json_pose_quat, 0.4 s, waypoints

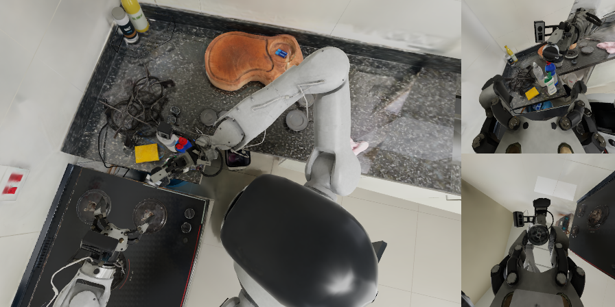R 403 61 380, 37 91 18, 24 9 -97, 43. L 415 150 377, 25 -96 -10, -93 -21 -29, 120. Camera 197 -8 1010, 11 -17 -98, -83 -56 0
{"right": {"position": [0.403, 0.061, 0.380], "rotation": [0.736, -0.638, 0.066, -0.217], "gripper": 0.043}, "left": {"position": [0.415, 0.150, 0.377], "rotation": [0.329, 0.513, -0.537, 0.584], "gripper": 0.120}}

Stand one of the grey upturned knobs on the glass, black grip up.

{"right": {"position": [0.403, 0.060, 0.380], "gripper": 0.026}, "left": {"position": [0.399, 0.120, 0.384], "rotation": [0.388, 0.481, -0.553, 0.559]}}
